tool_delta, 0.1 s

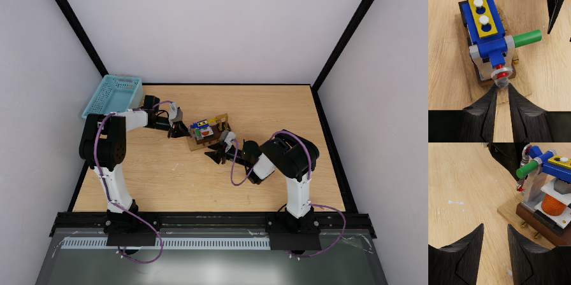R -21 765 407, -92 3 39, 39 3 92, 30. L -114 764 496, 94 33 2, 2 0 -100, 13. Camera 849, 0 86 50, 100 0 0

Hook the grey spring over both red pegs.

R505500501500503499501 L495501499500499497487
